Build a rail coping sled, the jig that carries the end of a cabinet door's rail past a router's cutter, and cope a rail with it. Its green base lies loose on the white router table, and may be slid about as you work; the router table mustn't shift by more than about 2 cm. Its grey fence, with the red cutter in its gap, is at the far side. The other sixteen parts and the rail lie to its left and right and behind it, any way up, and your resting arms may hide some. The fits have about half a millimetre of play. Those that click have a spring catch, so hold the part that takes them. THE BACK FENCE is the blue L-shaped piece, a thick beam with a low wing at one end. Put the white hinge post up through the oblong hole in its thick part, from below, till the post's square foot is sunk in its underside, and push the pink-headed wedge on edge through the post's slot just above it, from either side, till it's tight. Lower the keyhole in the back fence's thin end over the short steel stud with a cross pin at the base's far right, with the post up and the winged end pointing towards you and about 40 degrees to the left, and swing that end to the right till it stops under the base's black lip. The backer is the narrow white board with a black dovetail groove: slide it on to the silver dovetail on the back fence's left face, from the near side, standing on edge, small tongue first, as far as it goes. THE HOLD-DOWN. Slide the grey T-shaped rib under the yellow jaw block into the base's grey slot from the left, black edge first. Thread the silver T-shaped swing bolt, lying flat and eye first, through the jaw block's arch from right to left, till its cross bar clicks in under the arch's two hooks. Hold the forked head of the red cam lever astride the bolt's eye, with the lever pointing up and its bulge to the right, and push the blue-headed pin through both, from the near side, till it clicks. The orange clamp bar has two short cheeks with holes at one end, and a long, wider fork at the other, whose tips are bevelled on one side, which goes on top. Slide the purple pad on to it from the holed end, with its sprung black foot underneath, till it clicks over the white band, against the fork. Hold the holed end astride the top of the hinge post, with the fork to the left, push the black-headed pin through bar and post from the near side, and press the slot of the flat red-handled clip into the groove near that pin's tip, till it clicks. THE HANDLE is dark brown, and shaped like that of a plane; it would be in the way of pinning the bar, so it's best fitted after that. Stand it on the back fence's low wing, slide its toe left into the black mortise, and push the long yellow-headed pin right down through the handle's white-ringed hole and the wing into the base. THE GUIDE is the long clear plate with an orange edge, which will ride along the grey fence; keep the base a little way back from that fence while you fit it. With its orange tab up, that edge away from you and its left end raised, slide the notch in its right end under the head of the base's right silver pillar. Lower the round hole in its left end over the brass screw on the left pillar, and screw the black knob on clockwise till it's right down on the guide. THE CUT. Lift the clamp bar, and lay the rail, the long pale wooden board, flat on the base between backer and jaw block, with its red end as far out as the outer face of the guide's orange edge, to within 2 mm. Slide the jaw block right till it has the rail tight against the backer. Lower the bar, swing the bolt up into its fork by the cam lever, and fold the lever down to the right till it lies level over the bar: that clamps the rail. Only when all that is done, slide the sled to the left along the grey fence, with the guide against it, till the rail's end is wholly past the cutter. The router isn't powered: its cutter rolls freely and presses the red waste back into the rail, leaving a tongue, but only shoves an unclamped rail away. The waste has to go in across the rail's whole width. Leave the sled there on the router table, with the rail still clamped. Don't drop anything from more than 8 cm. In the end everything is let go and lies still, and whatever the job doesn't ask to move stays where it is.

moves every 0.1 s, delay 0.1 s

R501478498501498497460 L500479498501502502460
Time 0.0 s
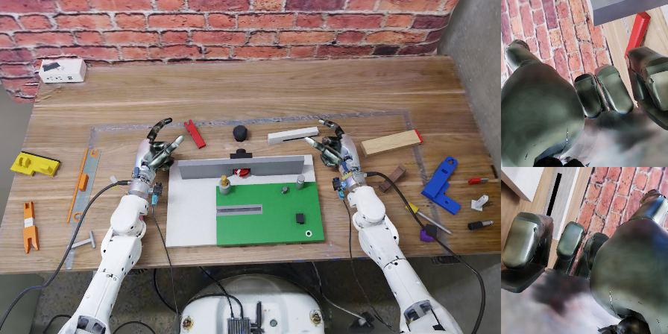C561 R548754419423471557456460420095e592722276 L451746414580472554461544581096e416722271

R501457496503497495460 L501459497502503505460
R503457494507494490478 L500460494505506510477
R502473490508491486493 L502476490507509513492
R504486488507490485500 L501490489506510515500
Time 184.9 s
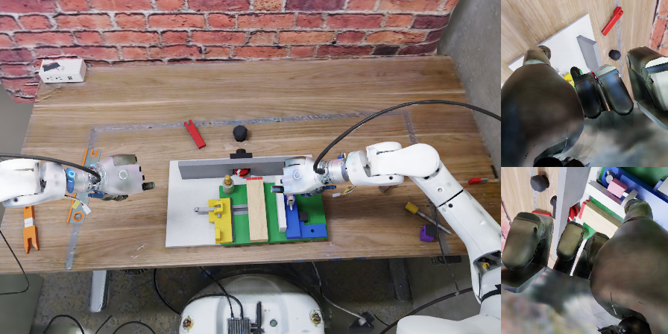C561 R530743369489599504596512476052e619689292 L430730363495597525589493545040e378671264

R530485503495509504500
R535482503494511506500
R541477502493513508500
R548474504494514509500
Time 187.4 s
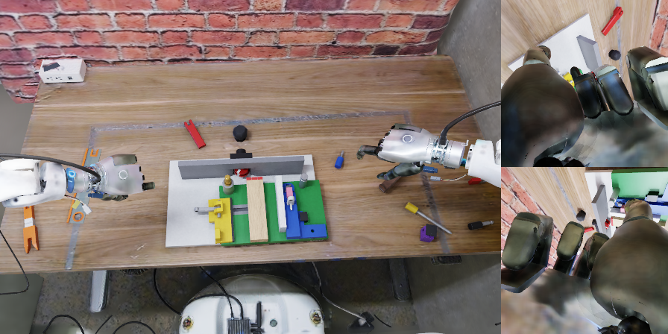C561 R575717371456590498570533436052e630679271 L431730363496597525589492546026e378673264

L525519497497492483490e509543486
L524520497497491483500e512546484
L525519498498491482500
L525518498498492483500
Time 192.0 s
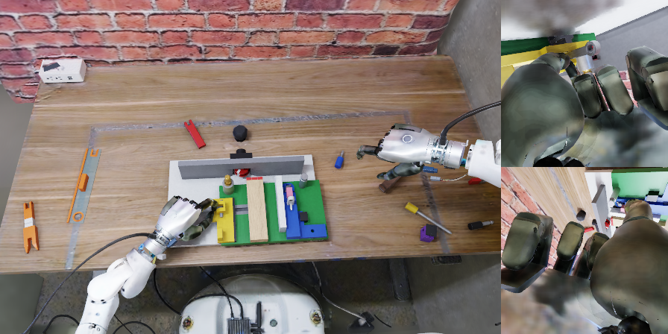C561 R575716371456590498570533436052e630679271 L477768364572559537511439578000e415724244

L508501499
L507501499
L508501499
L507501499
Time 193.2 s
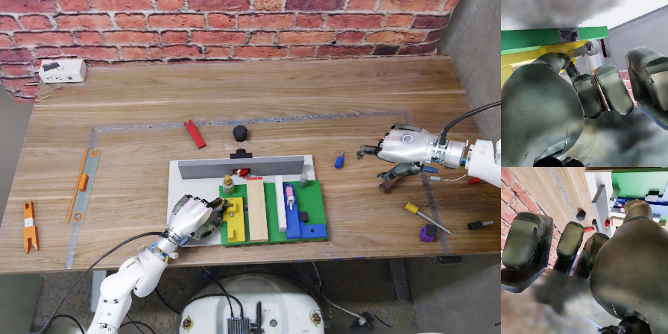C561 R575716371456590498570533436052e630679271 L484768365572559537510439578000e418726244

L508502499
L508502499
L508502498
L508502498
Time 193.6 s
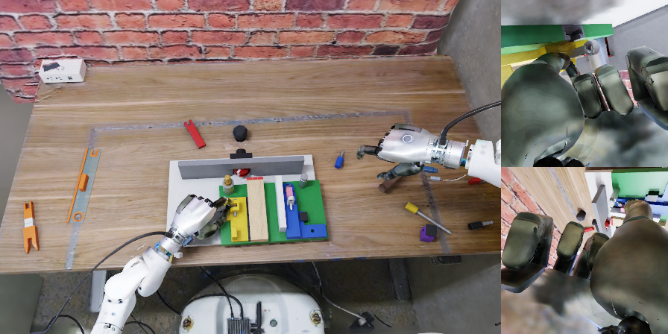C561 R575716371456590498570533436052e630679271 L487768365572559537510439578000e420727244

L508502498
L509502498
L508502498
L509502498
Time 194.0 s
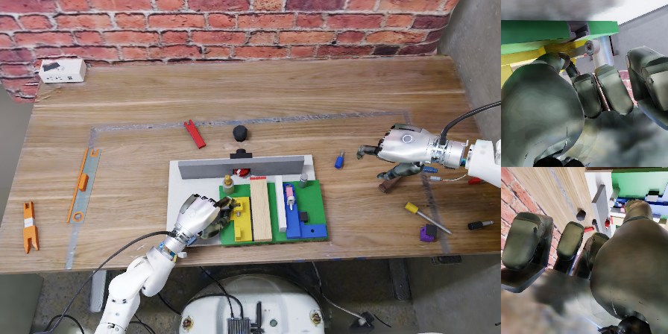C561 R575716371456590498570533436052e630679271 L489768365572559537510439578000e421727244

L509502498
L508502498
L508502498
L509502498
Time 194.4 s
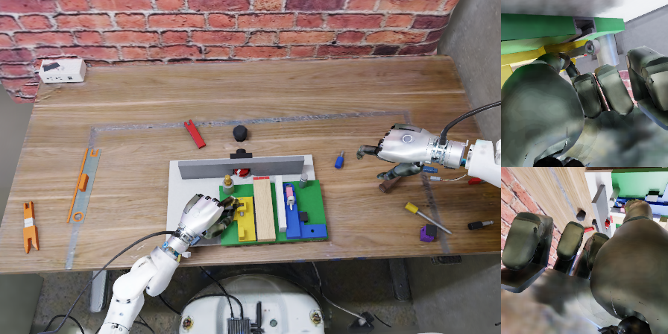C561 R575716371456590498570533436053e630679271 L492768365572559537510439578000e422728244

L509502498
L508502498
L508502498
L508502498
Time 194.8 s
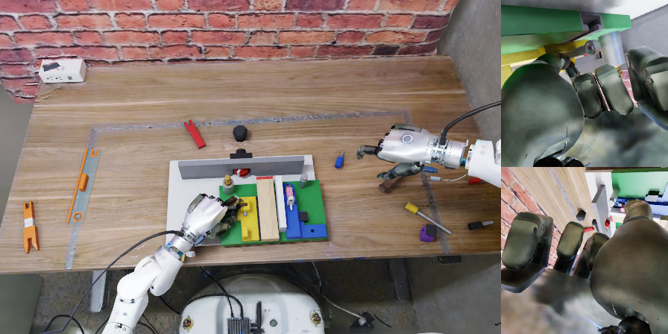C561 R575716371456590498570533436053e630679271 L494768365572559537510439578000e423728244

L507502498
L505503498
L503503498
L503502497
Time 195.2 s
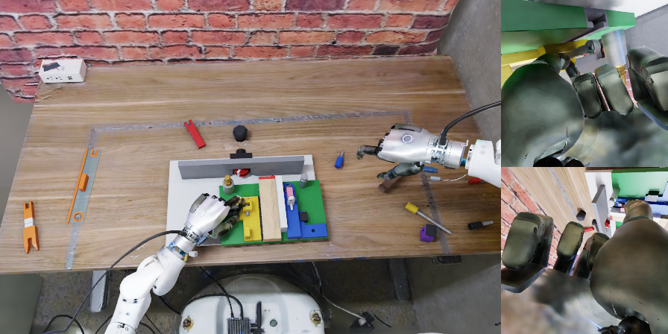C561 R575716371456590498570533436053e630679271 L496768366572559537510439578000e424728244

L503503497
L503503498e497499502
L502502498
L502502497
L502502497
L502502497
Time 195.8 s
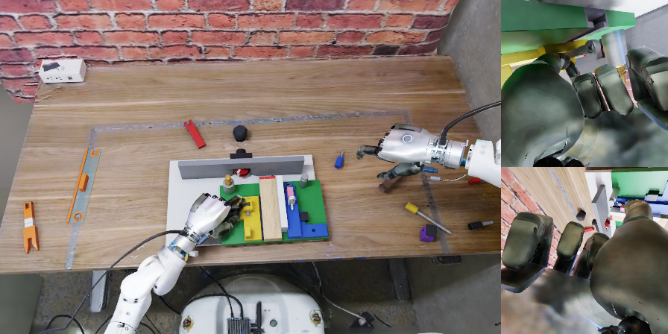C561 R575716371456590498570533436053e630679271 L496768366572559537510439578000e423728244

L498492497
L495482497
L496472498
L496468501
L497479502
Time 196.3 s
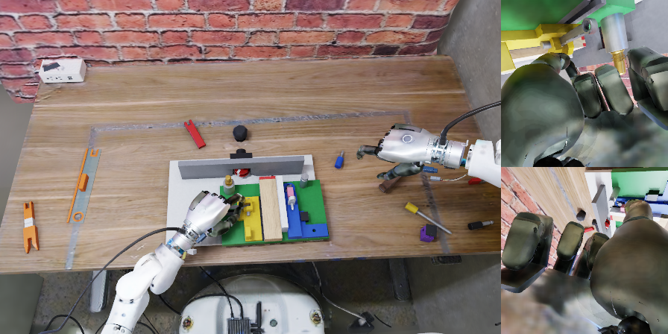C561 R575716371456590498570533436053e630679271 L496761364572560535511440579000e422727242

L496492502
L496499501
L496499501
L497499502
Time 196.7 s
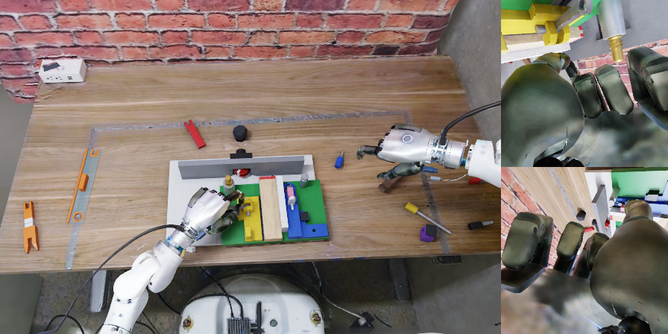C561 R575716371456590498570533436053e630679271 L496758364572559536511439579000e421727241

L497499502
L498499501
L498499501
hold
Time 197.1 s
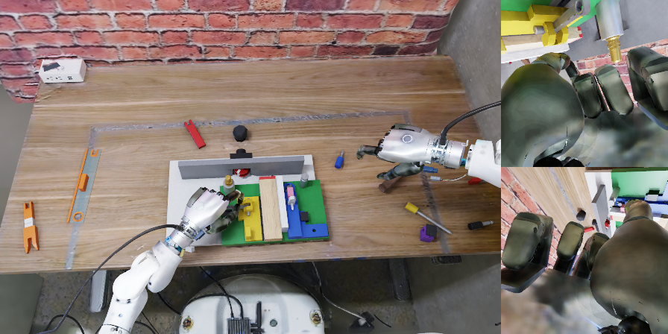C561 R575716371456590498570533436053e630679271 L495758365572560536511439579000e421727241

hold
hold
R488508496501496498500
R476516491503492496500
R471516489503490495500
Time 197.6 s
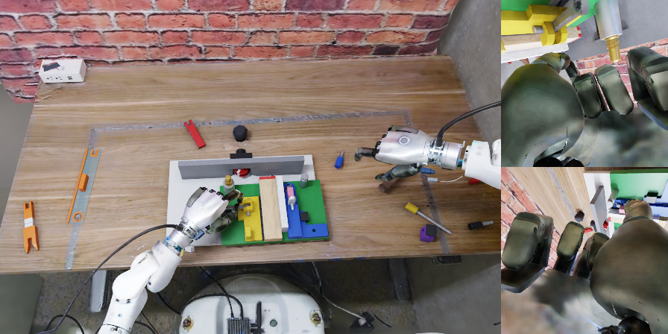C561 R572719370458591498572532439053e629681272 L495758365572559536511439579000e421727241

R470515489503490495500
R470516489503489494500
R470516488502489495500
R470515489502490495500
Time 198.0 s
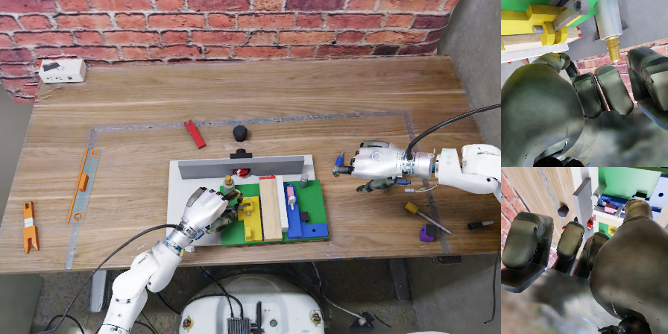C561 R561726365466594496582528451053e627686274 L495758365572559536511439579000e421727241

R470517489502490494500
R471517489502490495500
R471517489503490495500e497502510
R470518488503489494500e497500511
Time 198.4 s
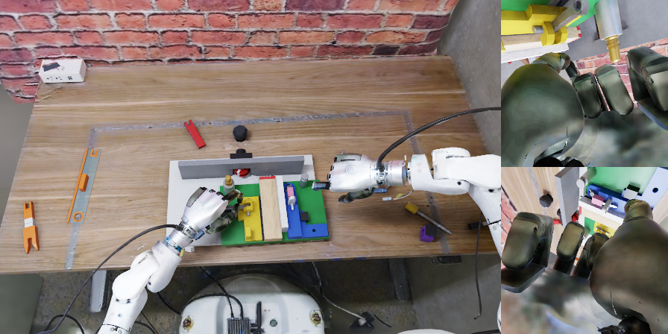C561 R550734361474596495590523463053e625690277 L495758365572559536511439579000e421727241

R471516488502489494500
R470516489502490495500
R470518488503489494500
R471517488502490494500e493503515
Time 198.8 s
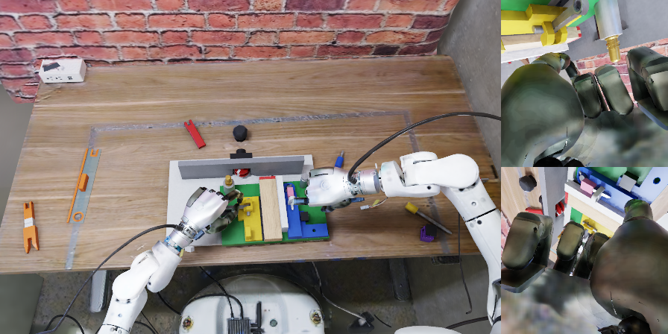C561 R539741356483598496596516477053e622692282 L495758365572559536511439579000e421727241

R471516488502490495500e494500516
R472517489502489494500
R472516489502490495500
R482510493501494497500
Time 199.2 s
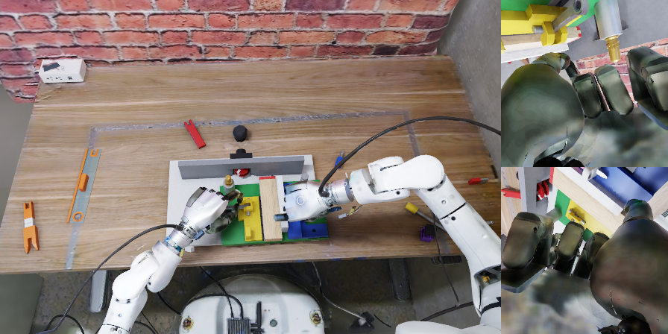C561 R528748352491600498599508491053e618694288 L495758365572559536511439579000e421727241

R486508493501495498500e497497509
R487508495502495497500e498496510
R487508494501495497500
R489507495501496498500
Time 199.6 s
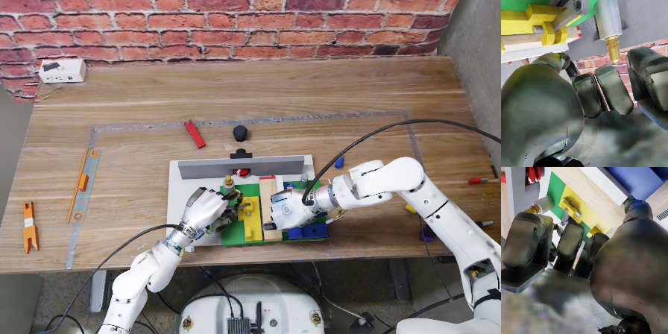C561 R522752349495600499600505498053e616695291 L495758365572559536511439579000e421727241

R492505496501497498500
R494504497500497498500e499495507
R493503497500497499500e500493508
R495504498501498498500
